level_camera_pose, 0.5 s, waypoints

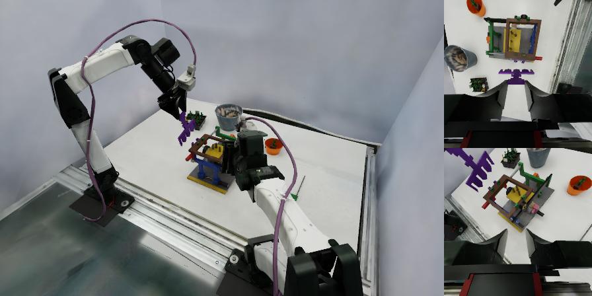R 24 515 553, -27 40 87, 96 20 20, 44. L -150 419 719, 59 80 -12, -37 13 -92, 42. Camera 692, -1 63 77, 100 1 0
R506629388473540587596520520044 L463605430559580488463513408042

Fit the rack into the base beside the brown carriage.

R505630388472541587596521520044 L466622432548585479454503411000
